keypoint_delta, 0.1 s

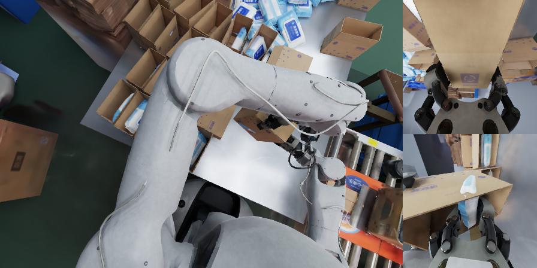R 273 705 159, -74 14 66, 10 99 -10, 31. L 238 608 186, -20 95 23, -63 6 -77, 99. Camera 858, 1 98 19, 100 -1 0

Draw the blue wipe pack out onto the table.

R516497486504531497497469503 L500500500506500507494501492
